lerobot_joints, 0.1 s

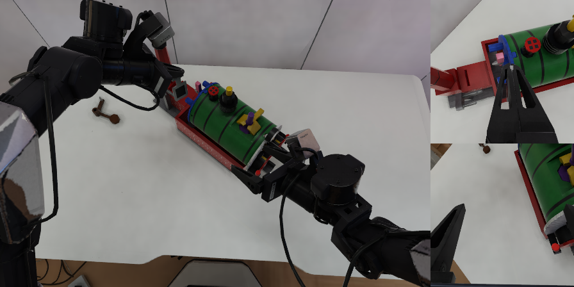R joints 33 108 -33 -50 17 20, 334 -59 209, 59 71 -39, 58 -71 -40, 97. L joints -15 133 -118 30 -30 23, 507 101 252, 45 -64 -63, -79 -61 5, 3. Camera 146 11 729, 39 1 -92, 4 -100 0
{"right_j1.pos": 33.0, "right_j2.pos": 107.9, "right_j3.pos": -33.0, "right_j4.pos": -50.2, "right_j5.pos": 16.6, "right_j6.pos": 20.0, "right_grip.pos": 99, "left_j1.pos": -15.4, "left_j2.pos": 133.2, "left_j3.pos": -117.6, "left_j4.pos": 29.7, "left_j5.pos": -29.9, "left_j6.pos": 22.5, "left_grip.pos": 3}

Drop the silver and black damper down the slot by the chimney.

{"right_j1.pos": 27.1, "right_j2.pos": 104.0, "right_j3.pos": -30.5, "right_j4.pos": -49.6, "right_j5.pos": 21.7, "right_j6.pos": 18.6, "right_grip.pos": 100, "left_j1.pos": -14.8, "left_j2.pos": 135.9, "left_j3.pos": -119.2, "left_j4.pos": 26.2, "left_j5.pos": -27.7, "left_j6.pos": 21.0, "left_grip.pos": 0}
